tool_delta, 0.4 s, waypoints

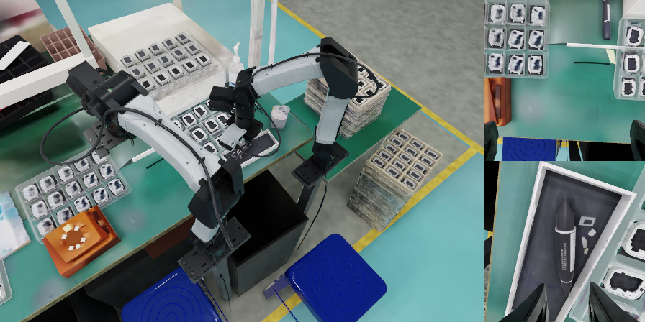R 12 832 623, 0 100 0, -82 0 57, 33. L -285 599 460, -28 89 35, 77 -1 64, 98. Camera 912, 0 84 54, 100 0 0

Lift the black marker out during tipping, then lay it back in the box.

R499496552500500500499 L500500500
